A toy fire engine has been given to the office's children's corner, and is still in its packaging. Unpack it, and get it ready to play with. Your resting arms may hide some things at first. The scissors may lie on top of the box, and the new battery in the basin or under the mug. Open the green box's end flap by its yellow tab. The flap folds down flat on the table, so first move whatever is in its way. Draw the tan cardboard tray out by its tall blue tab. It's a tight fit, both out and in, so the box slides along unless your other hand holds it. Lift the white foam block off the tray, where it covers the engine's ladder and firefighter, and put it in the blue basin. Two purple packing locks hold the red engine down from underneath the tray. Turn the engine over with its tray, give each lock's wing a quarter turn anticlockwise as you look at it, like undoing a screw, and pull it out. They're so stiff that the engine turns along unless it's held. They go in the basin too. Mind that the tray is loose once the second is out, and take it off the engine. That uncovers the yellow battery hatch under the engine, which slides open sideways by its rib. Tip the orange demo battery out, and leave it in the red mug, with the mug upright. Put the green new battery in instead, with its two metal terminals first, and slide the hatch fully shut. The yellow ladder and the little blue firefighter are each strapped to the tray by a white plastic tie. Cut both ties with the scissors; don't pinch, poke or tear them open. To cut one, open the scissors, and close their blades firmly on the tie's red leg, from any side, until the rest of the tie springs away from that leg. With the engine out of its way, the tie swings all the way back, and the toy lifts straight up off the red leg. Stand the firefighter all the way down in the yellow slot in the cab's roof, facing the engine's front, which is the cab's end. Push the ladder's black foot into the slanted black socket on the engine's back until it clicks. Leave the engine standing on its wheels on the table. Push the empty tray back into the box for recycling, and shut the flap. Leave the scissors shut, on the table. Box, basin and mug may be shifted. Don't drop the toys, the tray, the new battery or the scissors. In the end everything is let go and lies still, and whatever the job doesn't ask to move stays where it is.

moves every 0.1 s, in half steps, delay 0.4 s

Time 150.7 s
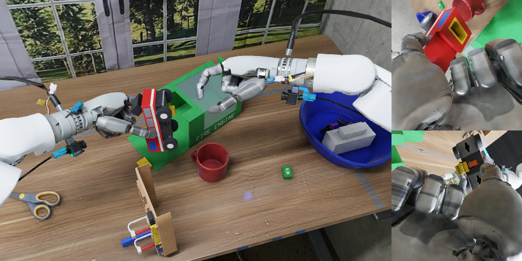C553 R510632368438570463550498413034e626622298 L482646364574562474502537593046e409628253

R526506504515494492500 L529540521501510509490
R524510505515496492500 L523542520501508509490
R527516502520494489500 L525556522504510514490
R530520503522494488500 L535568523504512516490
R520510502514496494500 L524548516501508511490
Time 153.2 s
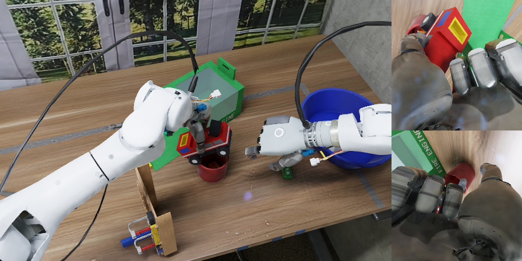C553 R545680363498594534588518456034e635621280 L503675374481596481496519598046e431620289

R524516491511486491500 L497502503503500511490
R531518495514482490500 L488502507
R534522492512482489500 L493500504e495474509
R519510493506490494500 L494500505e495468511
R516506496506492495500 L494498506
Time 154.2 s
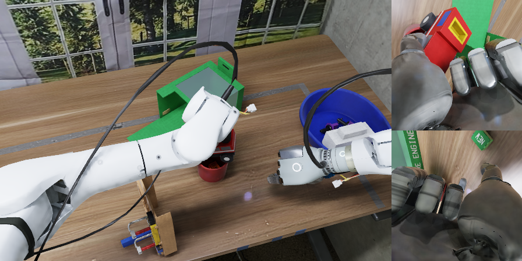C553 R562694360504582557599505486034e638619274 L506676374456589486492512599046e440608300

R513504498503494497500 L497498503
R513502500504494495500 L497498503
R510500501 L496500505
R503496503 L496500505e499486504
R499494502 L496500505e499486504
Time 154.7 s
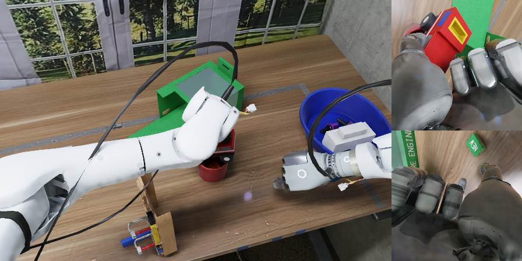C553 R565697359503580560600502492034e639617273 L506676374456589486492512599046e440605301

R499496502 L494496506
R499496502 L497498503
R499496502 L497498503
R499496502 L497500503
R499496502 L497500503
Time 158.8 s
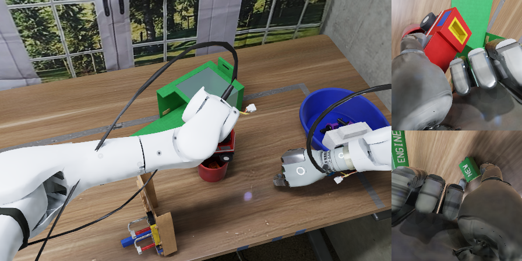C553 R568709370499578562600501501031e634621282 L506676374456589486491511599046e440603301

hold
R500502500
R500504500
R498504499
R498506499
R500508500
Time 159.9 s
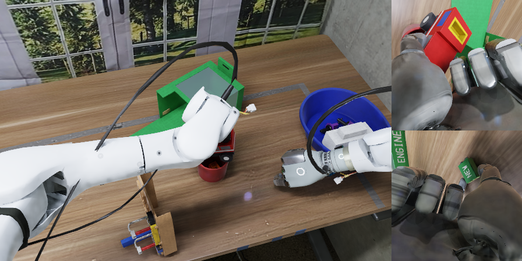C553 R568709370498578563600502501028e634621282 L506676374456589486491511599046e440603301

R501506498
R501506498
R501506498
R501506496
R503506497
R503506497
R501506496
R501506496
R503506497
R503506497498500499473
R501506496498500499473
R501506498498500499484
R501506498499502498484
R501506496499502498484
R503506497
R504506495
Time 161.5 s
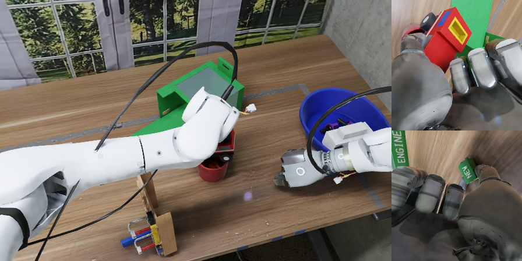C553 R568710370498578563600502501020e634622282 L506676374456589486491511599046e440603301

R504506495
R504506495
R502506494
R502506494
R501506496
R501506496
R501506496
R501506496
R501506496
R501504496
R501504496
R499476496498500501490 L498474501501500496490
R497446495 L495450503500498494490
R477430499489504509490 L486448506502494480490
R458430502481510515490 L479460508503492470490
R467452507486508512490 L479484502501492477490e451504475
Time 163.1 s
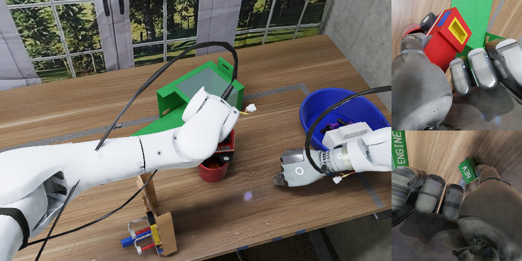C553 R568709370499578562600501500020e634622283 L506676374456589486491511599046e439603301

R465454510486508512490 L484488499501492475490e456510472
R455450503476510516490 L481482501503492470490
R461456505483508514490 L476486503501492475490
R464456510484508512490 L479488500501494475490
R454452501476510516490e488486538 L481484501501492469490
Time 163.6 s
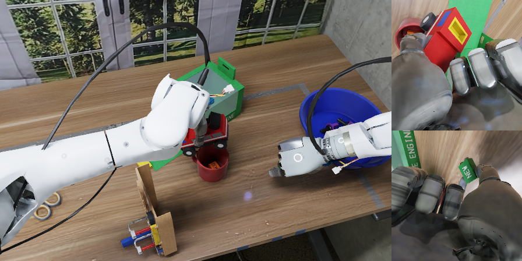C553 R561698367495586551599509494020e633620286 L501667375473595485488512599046e429602296

R462456507483508514490e496472532 L477488501501492475490
R472464508483508509490 L479488502501492475490
R459456498475510513490 L479486500501492469490
R463460503481508513490 L475488501501490475490
R465462504482508511490e497476524 L475488501503490476490
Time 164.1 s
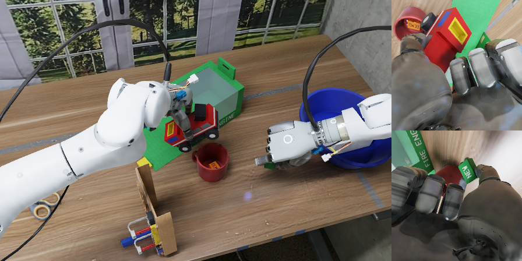C553 R550687366487593534597520484020e629622293 L495663377496599486483513598046e418607286

R454454499474510515490e496472528 L478486497503492470490
R468464503483508509490 L475490501501492475490
R468470501481508509490 L470490501501490475490
R458456500475510513490 L471486500503490470490
R465462504482508511490 L469492499503492476490
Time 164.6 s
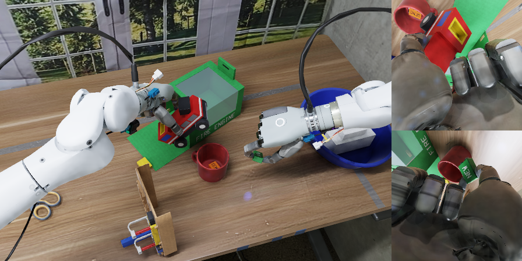C553 R540677364477596516592527472020e627619300 L489660377519597488479516597046e412613276

R464466502482508511490 L469494499501492475490
R454454499474510515490 L468490496501490469490
R462464501479508513490 L466494500501490477490
R465466500480508511490 L465496498503490478490
R455456497475512513490 L467488492505490470490
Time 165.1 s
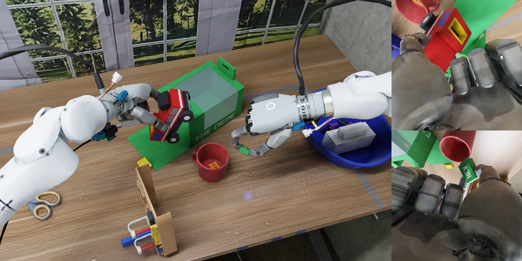C553 R531668363468595499587529460020e625617304 L483657377541591493476519595046e407617265

R461462497482508511490 L464496493503490476490
R462466495480506511490 L463498491501490475490
R453454496474510515490 L467492486503490470490
R461462497481508513490 L466498490503490478490
R462464493480506511490 L465498483503490478490
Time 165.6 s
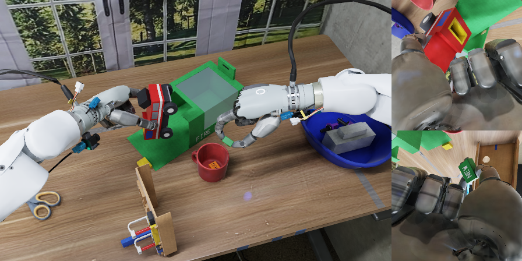C553 R520657362456588482579529447020e623617306 L474654376563578500472522593046e404620253

R452456492473510515490 L468488476505490470490
R461462492479508513490 L468496480505492476490
R461464492479506513490 L471498472505492476490
R452456494474510515490 L471486464507492469490
R461464492480506511490 L476492470505492476490
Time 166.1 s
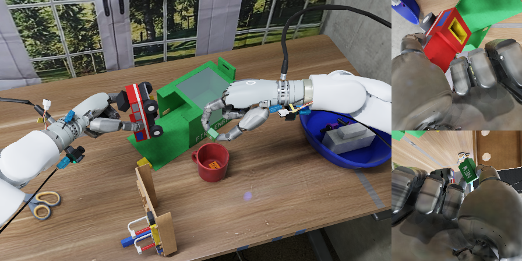C553 R511648361445578470572526436020e623618306 L467651374577563507471525592046e402622244

R462464488480506511490 L481492465505492476490
R452454492474510515490 L487476454509494469490
R461462490479508513490 L491482460507496477490
R459460490478508512490 L494482458508496475490
R448450493472512517490 L496464451512494468490e513514452
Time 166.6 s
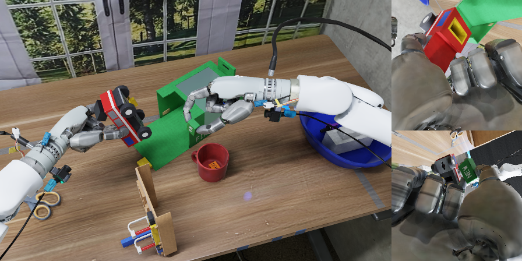C553 R500638360434563459564519426020e622620305 L460647366589542517470527592046e402623232

R438440485469512520490 L503458442514494462490e516520446
R438442483466512521490 L505458443512494460490
R440442484466512521490 L508454446512494460490
R440444484469512520490 L509452449512496460490
R456456487477508514490 L508472467507498477490
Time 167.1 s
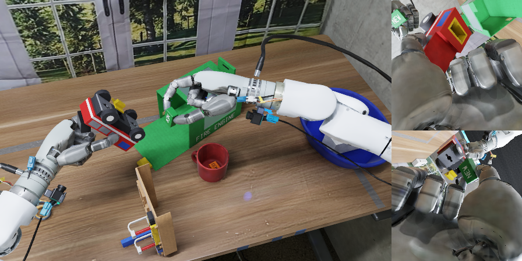C553 R489628358424545454556510417020e621623305 L458640357595519523472525593046e403624223

R472470489484506510490 L504492487502500492490
R480482496489504507490 L499496496
R485484495492504506490 L501494498
R489486497493504504490 L498496499
R489486497495502503490
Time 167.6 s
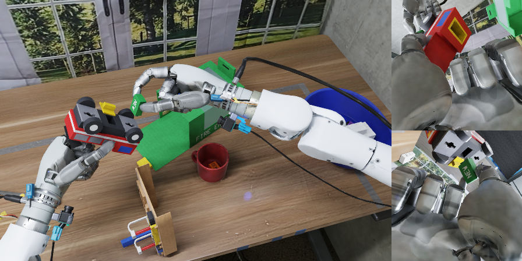C553 R476616355414520453547496412020e617629305 L460631347596491527476525594046e407628215

R489488497494502505490
R488486498494502505490
R490490497495502503490
R496494499
R500494500
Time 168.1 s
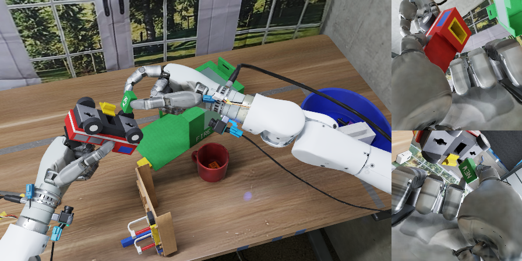C553 R472613355412514455545492411020e615631305 L460631346596491527476524594046e407628215

R500496500
R499496502
R501496502
R501496502
R501496502
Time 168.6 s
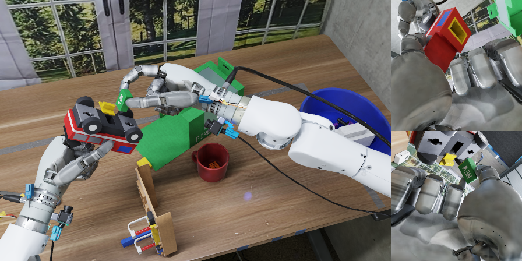C553 R471611354411511455544490411020e614632305 L459631346596491527476524594046e407628215

R501496502
R501496502
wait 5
R492506498500496494490
R487512496499494489490
R487512496499494489490
R492510498500496494490
R492508498500496494490
R490512497498494493490
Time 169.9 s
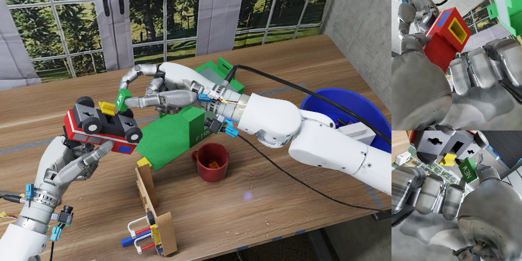C553 R470612354412513454545489411020e613631306 L459631346596491527476524594046e407628215

R489512497499494491490
R487512496500494492490
R490508497
R496504499
R498504499
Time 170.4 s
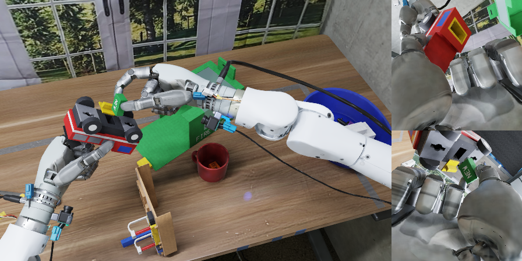C553 R468614353415519450548485413020e612629309 L459631346596491527476524594046e407628215

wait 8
R496504501498502499490
R494508500
R491508495
R492510493
R491512495
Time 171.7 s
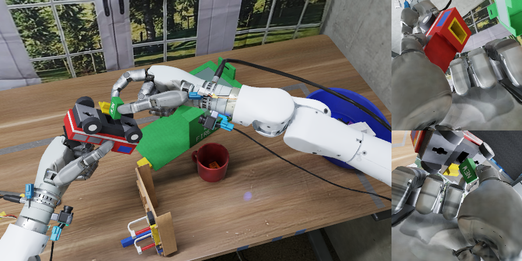C553 R466615353417521449549483414020e611629310 L459631346596491527476524594046e407628215

R493512496
R495506496
hold
hold
hold
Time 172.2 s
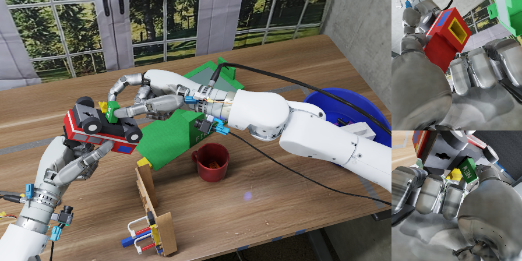C553 R464618352417521449548483414020e609630310 L459631346596491527476524594046e407628215

R496500501
R493498502
R493496502
R493494502 L505500497
R496496501499502504490 L505500497
R498498499500504506490 L507502498
R502502499500508515490 L507502496
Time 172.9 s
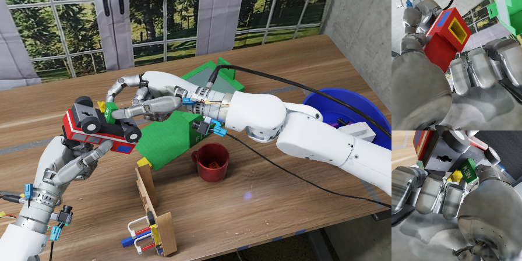C553 R463618353417521449548483414020e608631310 L459630347596491528475524594045e407628215

R503502497500512521490 L507502496
R503506497497512522490 L507504496
R504506495497512522490 L507504496
R506506495497512522490 L507504496
R506508495497512522490 L507504496
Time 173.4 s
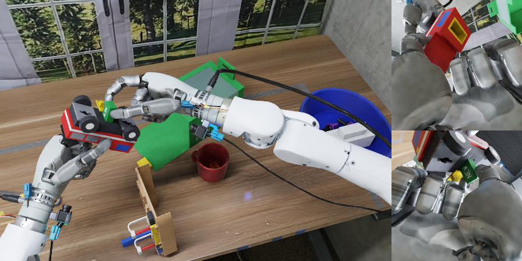C553 R463618353413516453546486412020e608634308 L458630347595490528475524594045e407628215

R503508497497508516490 L507504498
R501510496499506510490 L505502497
R501506496 L505502497
R501504498 L505500497
hold
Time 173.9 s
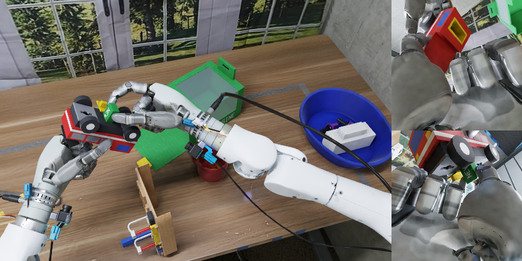C553 R464619352408499462538493408020e605643300 L459630347596491528475524594045e407628215

hold
hold
R500500500500500500514
R500500500500500500513
R500500500500500500511
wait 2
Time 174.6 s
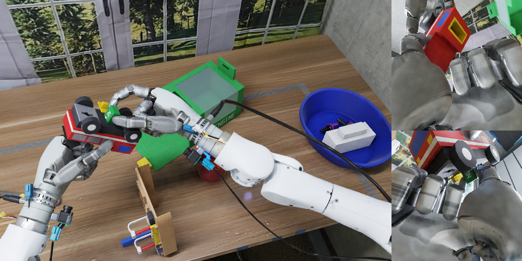C553 R464620351407496464537495407020e604645298 L459630346596491527475524594045e407628215

hold
hold
hold
hold
hold
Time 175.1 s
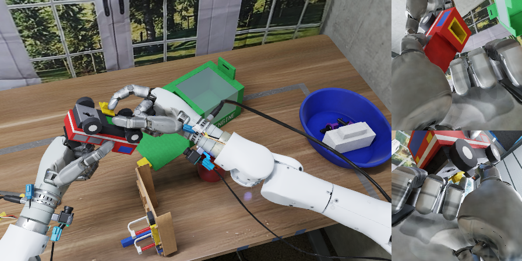C553 R464620351407495464537495407026e605644298 L460631346596491527476524594045e407628215

R520500510501498496500
R540500519502498492500
R530490524508498480500
R509482517514496469500
R498468514517494463500
R497466516517496463500
R495466515517496463500
R496466513517494463500
R495466515517494463500
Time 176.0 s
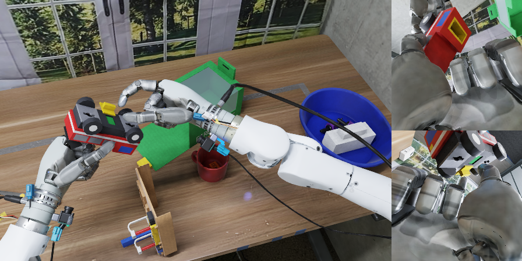C553 R468621355409514461538492408026e611636303 L460631346596491527476524594045e407628215

R495468515517494463500
R495470515517494463500
R493470515517494463500
R492470514517494463500
R493472515517494463500
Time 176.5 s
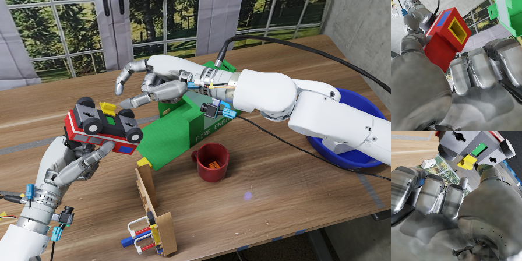C553 R467616359422548461540490409026e611621316 L460631346596491527476524594045e407628215

R495478511510496480500
R496486505504498495500
hold
hold
hold
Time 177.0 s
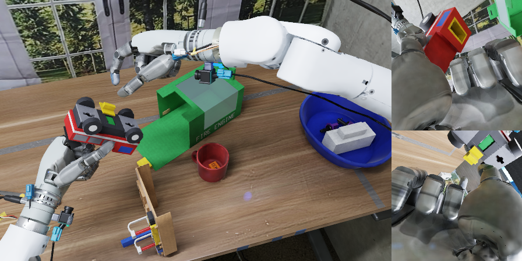C553 R466612362443574465541489410026e604606328 L460631346596491527476524594045e407628215

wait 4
R490518491500502500491
R482532484498502501491
R482538478
R484534483
R485526487
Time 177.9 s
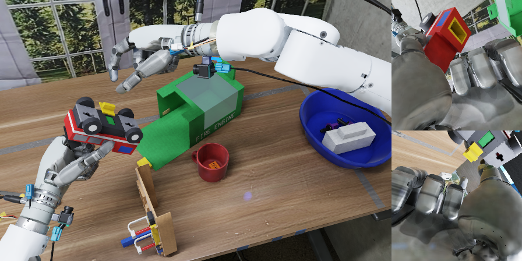C553 R465611362444575466541490409026e602604329 L460631346596491527476524594045e407628215

R485522487
R490516491
R492514493
R492514493
R492514491
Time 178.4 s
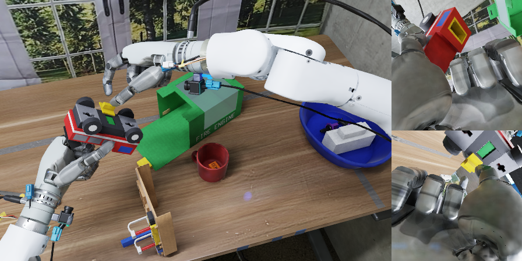C553 R461618359443574465541489409020e600608329 L460631346596491527476524594045e407628215

R492514491
R492512493
R495508494
R498506493
R498506493
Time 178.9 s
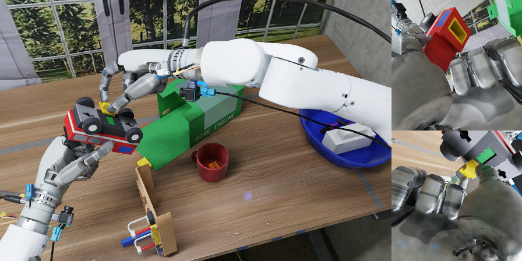C553 R459621358443574465541489409020e599609329 L460631346596491527476524594045e407628215

R498506493
R498506493
R500506494
R500506494
R500504494
R500504494
R500504494
R500504494
R500504494
R500504494
R500504494
R500504494
R500504494
R500504494498500499481
R500504494498500499481
R499504496498500499490
R499504496498500499490
R499504496498498499491
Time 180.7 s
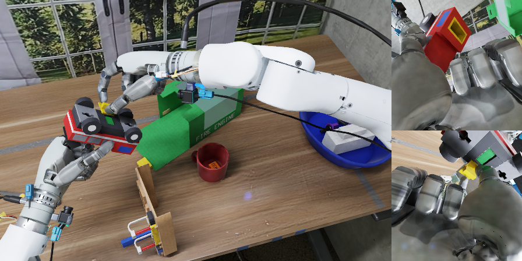C553 R459621358443574466540489409013e598610329 L460631346596491527476524594045e407628215

R501504496
R501504496
R502506494
R501506496
R501504496
